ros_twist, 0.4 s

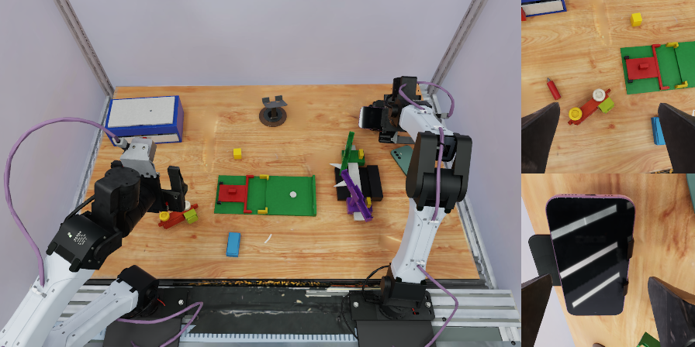R 536 -366 81, 53 -31 -79, -81 10 -58, 90. L 206 233 257, 87 -18 -46, -16 -98 7, 90. Camera -196 -4 958, 52 2 -85, 1 -100 -2

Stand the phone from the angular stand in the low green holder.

right_twist: {linear: {x: 0.009, y: -0.003, z: -0.017}, angular: {x: -0.02, y: -0.01, z: 0.00}}
right_gripper: {position: 0.091}
left_twist: {linear: {x: 0.000, y: 0.000, z: 0.000}, angular: {x: 0.00, y: 0.00, z: 0.00}}
left_gripper: {position: 0.090}
